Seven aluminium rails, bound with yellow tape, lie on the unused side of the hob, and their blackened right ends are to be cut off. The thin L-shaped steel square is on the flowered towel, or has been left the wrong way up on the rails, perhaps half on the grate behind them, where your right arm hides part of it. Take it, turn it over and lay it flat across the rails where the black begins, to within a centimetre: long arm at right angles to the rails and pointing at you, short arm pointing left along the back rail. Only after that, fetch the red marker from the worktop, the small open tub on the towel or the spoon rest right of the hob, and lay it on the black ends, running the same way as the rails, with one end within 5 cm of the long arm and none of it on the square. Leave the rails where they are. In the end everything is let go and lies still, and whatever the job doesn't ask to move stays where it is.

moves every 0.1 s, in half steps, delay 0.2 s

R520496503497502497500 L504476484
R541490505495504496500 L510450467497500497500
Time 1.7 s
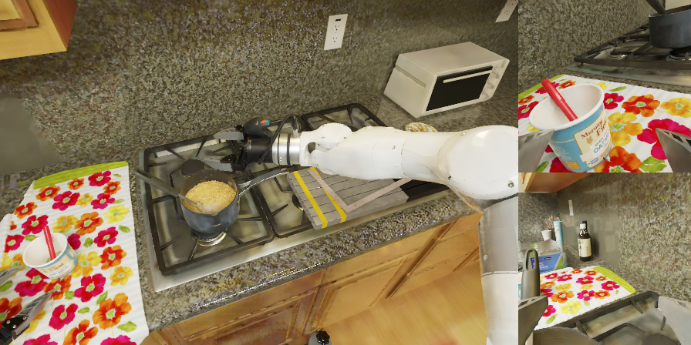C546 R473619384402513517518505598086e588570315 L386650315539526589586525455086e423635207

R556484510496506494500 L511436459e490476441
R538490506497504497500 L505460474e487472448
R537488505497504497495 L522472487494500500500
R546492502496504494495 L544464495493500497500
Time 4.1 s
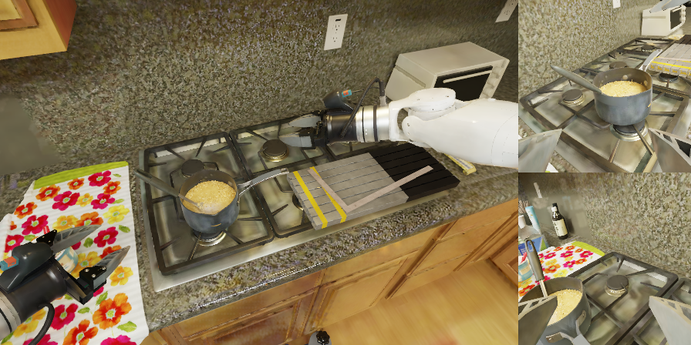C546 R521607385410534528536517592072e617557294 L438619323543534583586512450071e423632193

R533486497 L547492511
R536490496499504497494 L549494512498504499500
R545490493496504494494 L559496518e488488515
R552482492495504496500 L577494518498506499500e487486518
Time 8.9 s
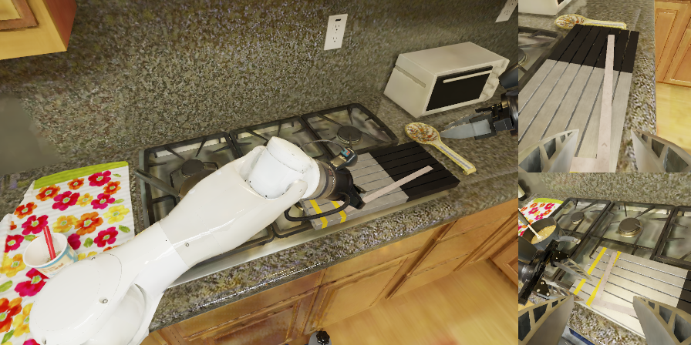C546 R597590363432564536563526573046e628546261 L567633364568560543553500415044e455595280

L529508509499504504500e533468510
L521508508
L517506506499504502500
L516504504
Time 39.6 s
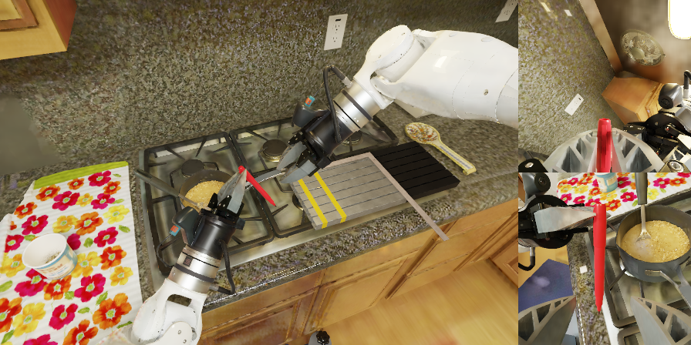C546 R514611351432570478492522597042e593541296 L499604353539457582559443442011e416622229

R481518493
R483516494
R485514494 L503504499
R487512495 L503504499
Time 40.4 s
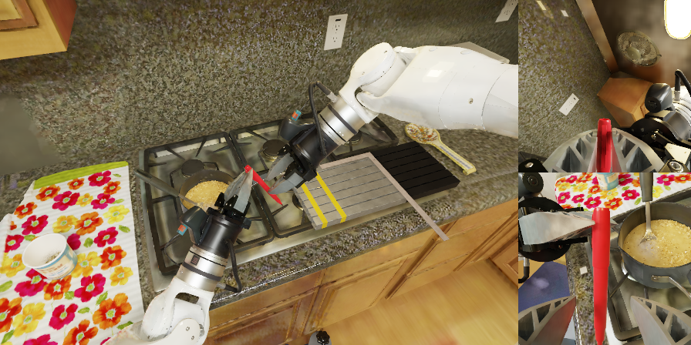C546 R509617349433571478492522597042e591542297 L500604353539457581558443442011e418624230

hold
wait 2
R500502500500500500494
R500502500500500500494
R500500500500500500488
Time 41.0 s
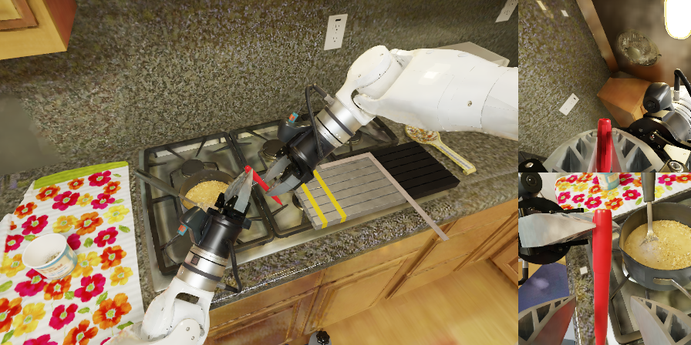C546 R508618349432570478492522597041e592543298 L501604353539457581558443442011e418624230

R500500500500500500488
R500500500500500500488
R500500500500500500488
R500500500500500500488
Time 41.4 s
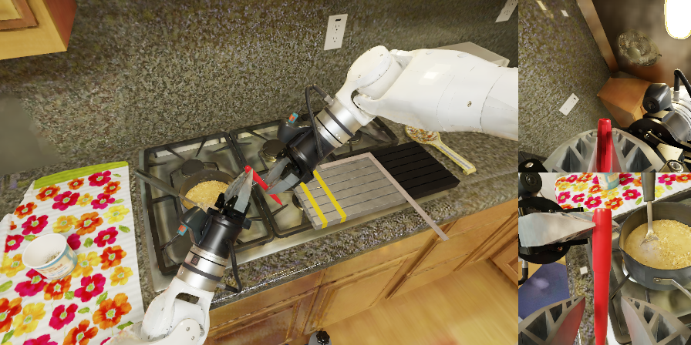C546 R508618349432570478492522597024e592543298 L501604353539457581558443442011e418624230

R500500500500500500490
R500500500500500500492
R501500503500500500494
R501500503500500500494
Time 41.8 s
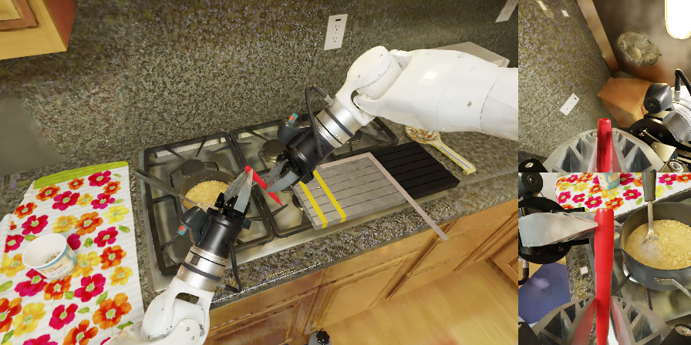C546 R508618349432570478491523597010e592543298 L500605353539457581558443442011e418624230

R501500503501500498495
R499500502503500499495
R499500502502500501504
hold
hold
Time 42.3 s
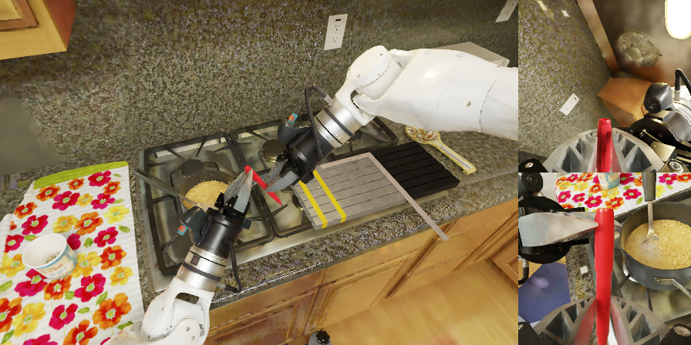C546 R508618349433571478491522597010e592543298 L500605353539457581558443442011e418624230

hold
L502500501500500500520
L500500500500500500520
L500500500500500500513
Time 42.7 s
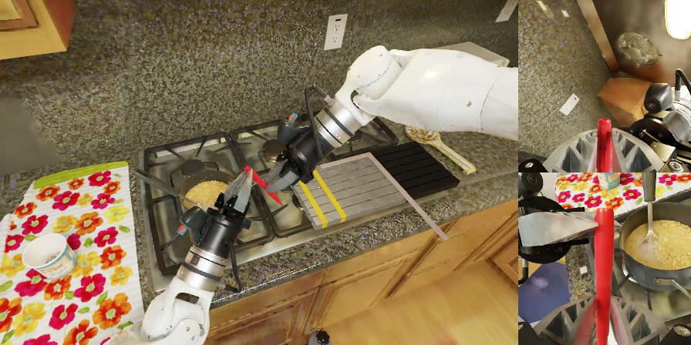C546 R508618349432570478491522597010e592543298 L500604353539457581558443442023e418624230

hold
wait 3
L490512481500500500505
L481522461500500500505
R527490508501498498500 L478524457500500500507
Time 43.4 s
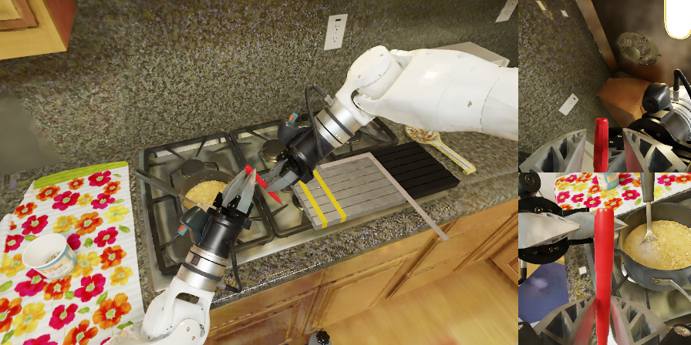C546 R508618349432570478491522597010e592543298 L500605351539456581558443441031e417624228

R553478518501498496500 L477516464
R570474530504502495500 L478510468
R544482521 L486506480
R545498521505500493500 L484504479
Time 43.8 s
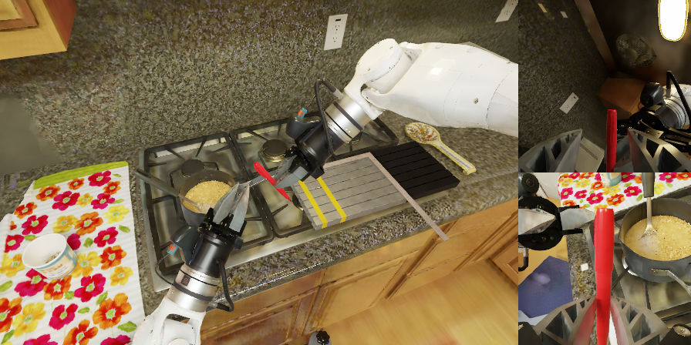C546 R516615351434572477490522597010e593543297 L496608343539456581558443441038e415622222

R559510524507496488500 L481500471
R572516531510496485500 L475502469
R546512519506498489500 L484500481e497496469
R546512519506498489500 L482500480498500499506e497496469
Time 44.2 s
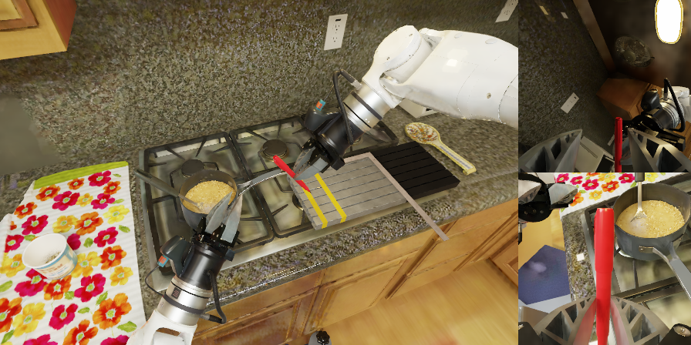C546 R528615356440578480489517598010e595543297 L492609338539456581558443441038e413620216

R559516524507496486500e506510507 L478496473500500500506
R570520530508496484500e506510507 L473496469
R542512520505498491500 L482498480
R544514519506498489500 L492498493
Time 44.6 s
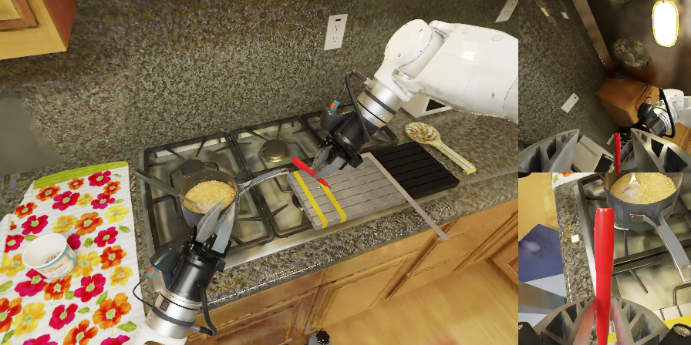C546 R538618360447583482488514598010e595544298 L489609333539456581558443441043e412618211

R560518522507496486500
R570520529508496484500
R546514519506498489500
R547514518506498489500
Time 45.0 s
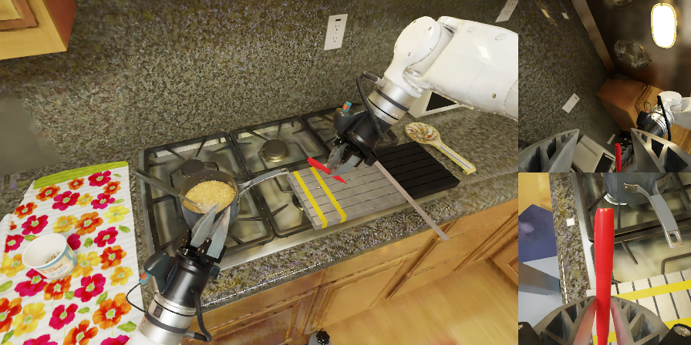C546 R549621364456588485486510599010e595545299 L488609332539457581558443442043e412616209

R560518522509496486500
R570520529510496485500
R546514519506498489500
R546514519506500489500
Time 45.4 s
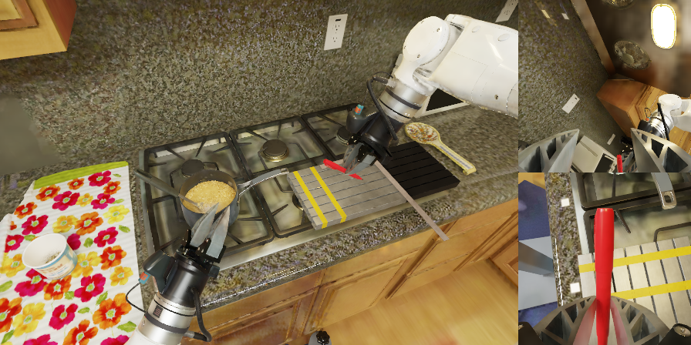C546 R559624368463592489483505598010e596546299 L488608332539457581558443442043e412616209

R562516523507498486500 Le505510493
R573520527508496484500 Le505510493
R547514518506498489500
R546514519506498489500e490500505
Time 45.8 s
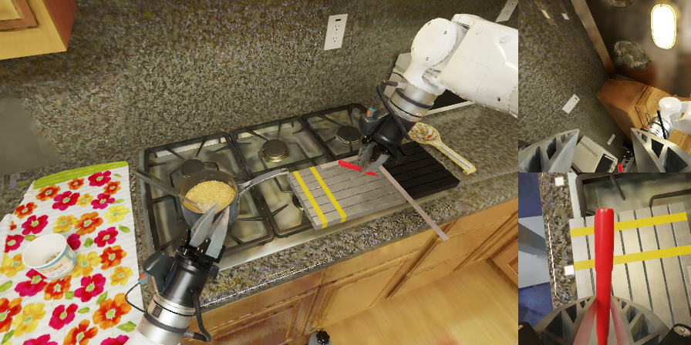C546 R570627372472596492481502598010e596547300 L488608332539457581558443442043e412617208

R559516524507496486500e489502507
R573520527509496482500
R547514518506498489500
R547512518506498489500
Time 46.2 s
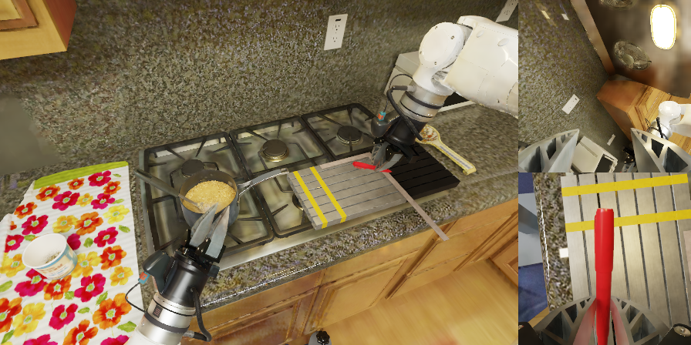C546 R581630376480598497478499598010e595548301 L488608332539456581558443441043e412617208

R561516525509496486500
R573520527510496485500
R548514516506498489500e492502505
R547514518504498489500e489502507
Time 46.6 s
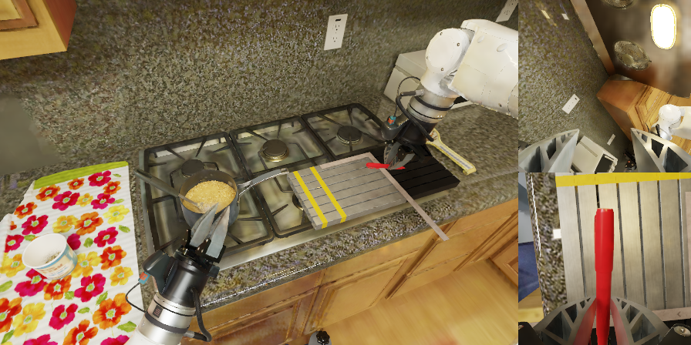C546 R592633381488599502475495597010e595549302 L488608332539456581558443441043e412617208

R562514523508496484500
R573518527509496482500
R546512515506498489500
R547514518506498489500
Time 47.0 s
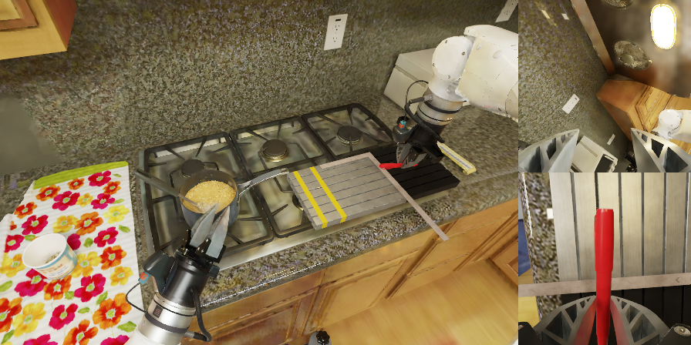C546 R602636385497600506471493596010e594550303 L488608332539457581558443441043e412617208

R560516522507496486500
R574520525508496484500
R548514514506498489500
R548518514506498489500
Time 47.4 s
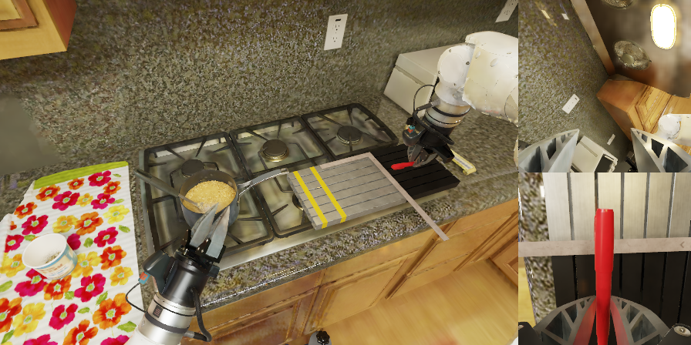C546 R613639389505599512468490594010e595552304 L488608332539457581558443441043e412617208

R551522519507496488500
R554526516505498487500
R533516508503500493500 Le504508495
R519520505 Le505510493
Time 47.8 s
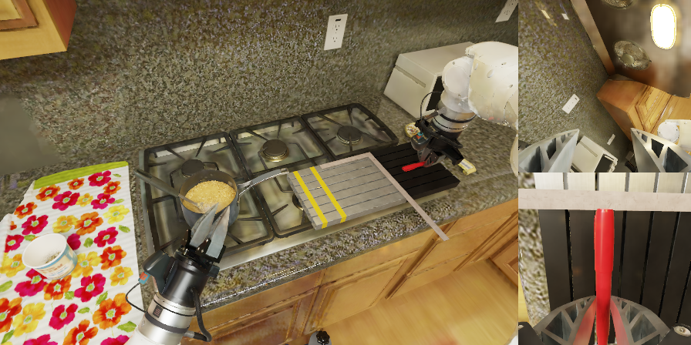C546 R623643393513598516465489593010e596554305 L488608332539457581558443441043e412618208

R515526506503498497500
R514530503
R509520499
R506516500
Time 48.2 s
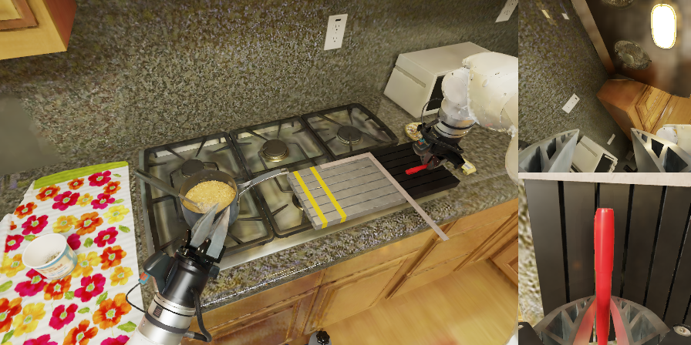C546 R625647394514597518464488593010e596555306 L488608332539457581558443441043e413618207

R506514500
R504516500
R504516500
R504516500
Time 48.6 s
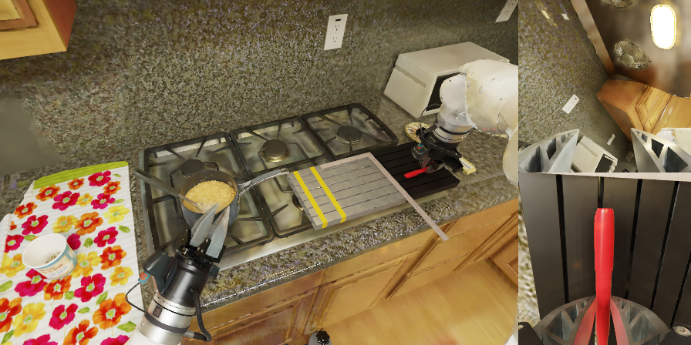C546 R625650394514597518464488593010e596556306 L488608332539456581558443441043e413619207

R504514500
R503508499
R503504499
hold
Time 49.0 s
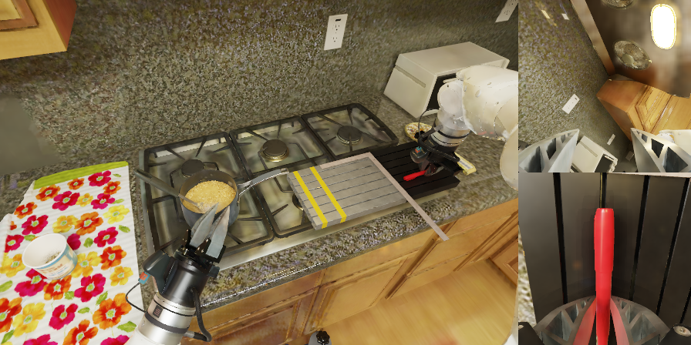C546 R625652394514597518464488593010e596557307 L488608332539456581558443441043e413619207

hold
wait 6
R500500500500500500515
R500500500500500500515
R499500502500500500510
